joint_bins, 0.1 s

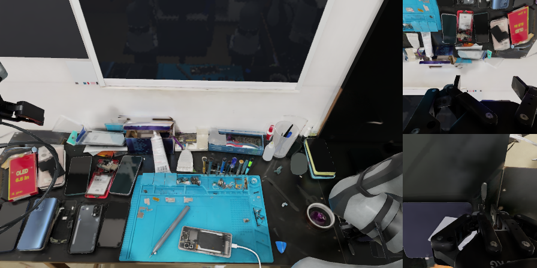R joints -30 -2 -9 -171 3 170 -45, 250 -510 31, 3 0 -100, -5 100 0, 18. L joints 1 -62 7 -159 5 126 6, 357 358 400, 49 2 -87, 0 100 2, 88. Camera -51 -39 827, 66 -1 -75, 1 -100 2

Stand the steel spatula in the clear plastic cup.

129 131 128 128 133 131 125 52 128 128 128 128 128 128 128 255
